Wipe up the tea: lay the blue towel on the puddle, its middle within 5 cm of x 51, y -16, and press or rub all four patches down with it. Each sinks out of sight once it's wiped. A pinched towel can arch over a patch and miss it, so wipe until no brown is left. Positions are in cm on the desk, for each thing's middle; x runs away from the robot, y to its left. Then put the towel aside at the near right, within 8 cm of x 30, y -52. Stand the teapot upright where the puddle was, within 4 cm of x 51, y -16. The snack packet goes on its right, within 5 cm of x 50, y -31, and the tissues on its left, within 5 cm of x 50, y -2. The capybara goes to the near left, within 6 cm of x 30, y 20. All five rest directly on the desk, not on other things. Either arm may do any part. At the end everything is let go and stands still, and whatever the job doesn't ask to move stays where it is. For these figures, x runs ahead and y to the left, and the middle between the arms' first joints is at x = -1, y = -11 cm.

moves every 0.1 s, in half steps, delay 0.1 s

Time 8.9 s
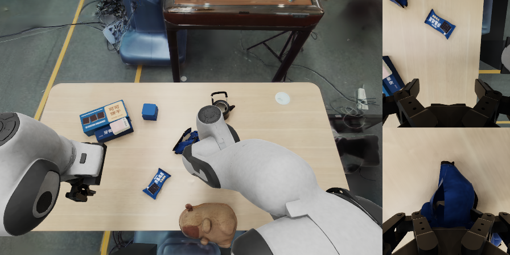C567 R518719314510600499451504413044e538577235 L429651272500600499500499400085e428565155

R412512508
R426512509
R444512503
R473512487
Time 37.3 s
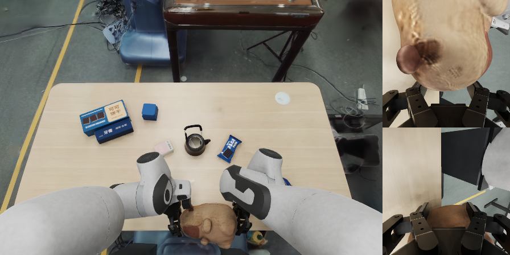C567 R539713238479576439503438421058e552562213 L488713237527577442504439421062e438564218

R450438532 L485436529
R430424539 L464422536
R388448539 L422444534
R362478534 L397474529
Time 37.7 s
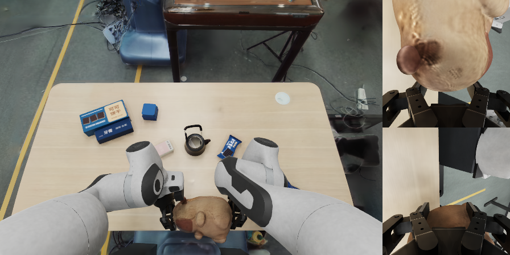C567 R531701245479577439503439421058e551561207 L480702243526578443504440420062e437561209

R349504527 L383498523
R350504531 L385498527
R354498533 L389494527
R352500533 L387496527
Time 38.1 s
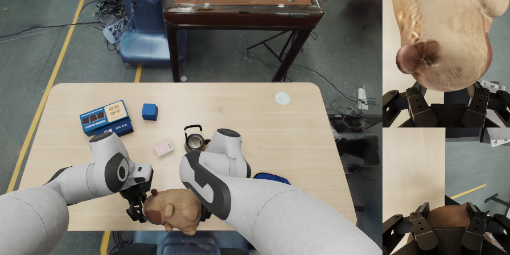C567 R504700250479576439503438421058e544563213 L453701249527578443505440420062e431560208

R350502531 L383498525
R350502531 L385500525
R352500533 L387498527
R352500533 L385498527
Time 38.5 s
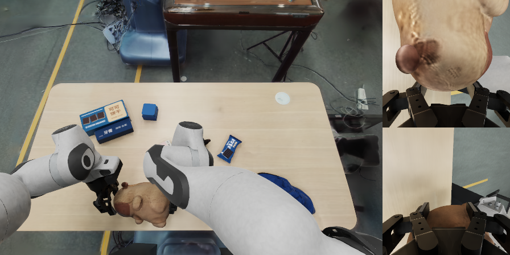C567 R477701256479576439503438421058e535569222 L426701254527578443505440420062e424561212

R354500531 L387498525
R358500530 L391498523
R379510526 L411508518
R395520523 L427518515
